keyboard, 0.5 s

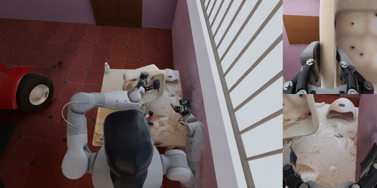R 310 1012 557, -23 25 94, 97 1 23, 126. L 53 850 685, 29 13 95, 8 98 -16, 27. Camera 1213, 2 85 52, 100 -2 0

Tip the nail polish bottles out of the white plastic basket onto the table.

L> a67 f13 w88 k15 q23 l12 x27
